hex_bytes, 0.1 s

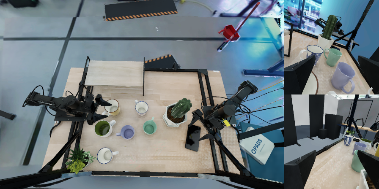R 285 732 105, -84 8 -54, -55 -14 83, 80. L -193 734 228, 99 5 -11, -8 -37 -93, 80. Camera 932, 0 91 41, 100 0 0

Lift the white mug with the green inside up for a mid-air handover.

8008008008008008000007F181C7D783A7AD81F7F2
